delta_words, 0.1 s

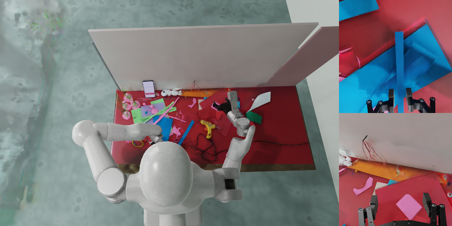R 296 1139 432, -25 58 77, 95 2 30, 71. L -99 1319 220, 0 100 0, -70 0 -71, 19. Camera 1337, -1 95 30, 100 1 0

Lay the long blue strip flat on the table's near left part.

L down 2 tipaway 0 close 16
